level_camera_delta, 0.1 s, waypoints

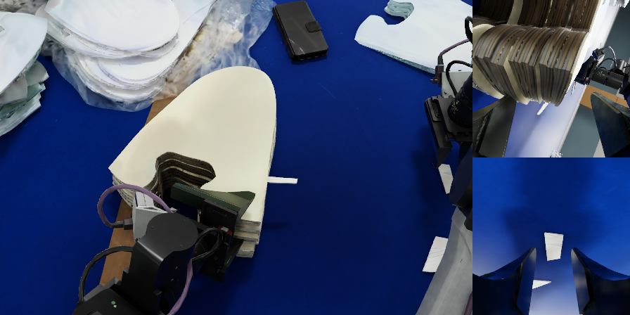R 374 681 389, 0 100 0, 100 0 1, 41. L -8 608 246, 38 48 79, 19 -88 43, 87. Camera 711, -2 86 50, 100 2 0

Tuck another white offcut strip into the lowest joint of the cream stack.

R501518503499498501501 L499499500501499500501
